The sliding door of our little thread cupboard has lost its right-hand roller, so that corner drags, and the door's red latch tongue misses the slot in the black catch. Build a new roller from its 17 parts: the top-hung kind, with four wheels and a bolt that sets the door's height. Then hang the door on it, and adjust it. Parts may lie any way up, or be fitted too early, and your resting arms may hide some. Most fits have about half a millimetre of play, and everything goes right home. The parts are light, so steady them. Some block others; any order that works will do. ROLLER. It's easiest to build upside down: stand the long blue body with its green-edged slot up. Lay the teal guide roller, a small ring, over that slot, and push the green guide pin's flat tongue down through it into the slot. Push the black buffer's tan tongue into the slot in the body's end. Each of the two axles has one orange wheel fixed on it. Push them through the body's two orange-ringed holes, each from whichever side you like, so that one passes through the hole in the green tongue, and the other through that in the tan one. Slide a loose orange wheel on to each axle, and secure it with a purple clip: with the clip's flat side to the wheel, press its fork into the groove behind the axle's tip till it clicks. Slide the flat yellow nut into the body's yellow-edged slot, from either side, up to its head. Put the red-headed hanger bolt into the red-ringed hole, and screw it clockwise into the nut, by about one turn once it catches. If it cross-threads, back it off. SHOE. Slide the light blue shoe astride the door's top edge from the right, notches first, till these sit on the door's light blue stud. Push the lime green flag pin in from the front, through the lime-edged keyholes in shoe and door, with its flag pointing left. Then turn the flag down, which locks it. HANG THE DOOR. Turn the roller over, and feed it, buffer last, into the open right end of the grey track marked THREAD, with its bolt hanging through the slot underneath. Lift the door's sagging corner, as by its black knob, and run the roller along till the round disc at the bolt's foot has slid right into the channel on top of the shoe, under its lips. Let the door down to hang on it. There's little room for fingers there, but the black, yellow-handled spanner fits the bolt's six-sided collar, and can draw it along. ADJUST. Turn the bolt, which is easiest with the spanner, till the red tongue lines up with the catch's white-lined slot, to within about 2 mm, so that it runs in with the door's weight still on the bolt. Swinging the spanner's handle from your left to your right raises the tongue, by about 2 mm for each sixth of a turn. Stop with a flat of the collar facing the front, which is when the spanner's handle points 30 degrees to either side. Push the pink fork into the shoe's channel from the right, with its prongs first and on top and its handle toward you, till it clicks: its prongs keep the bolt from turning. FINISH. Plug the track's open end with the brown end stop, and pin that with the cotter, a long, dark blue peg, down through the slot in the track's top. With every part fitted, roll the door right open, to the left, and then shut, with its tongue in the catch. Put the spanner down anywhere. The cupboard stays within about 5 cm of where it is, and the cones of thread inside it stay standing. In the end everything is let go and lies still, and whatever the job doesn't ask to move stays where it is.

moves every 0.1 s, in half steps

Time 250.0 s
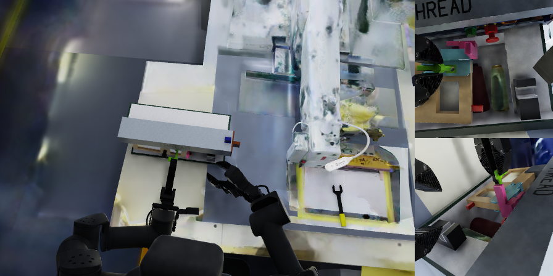C569 R508836348442554560570496571050e570781230 L470829354514497599488599505014e410776269

R523526516489554534500
R517520510492536523500
R512508507497518511500e491502492
R508506500499506502500e508498500
R506502500
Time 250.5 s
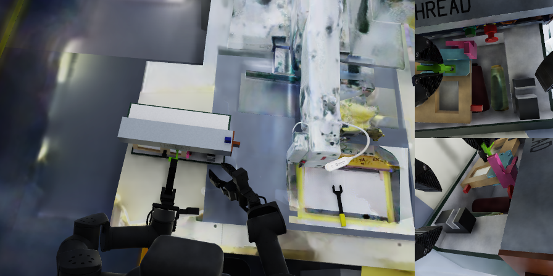C569 R511839349448549570584511554050e562784224 L470830354514497599488599504014e410776269

hold
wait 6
L499500498499500498505
L501500498497498497500
L501500498496498495500
L499502498496498495500
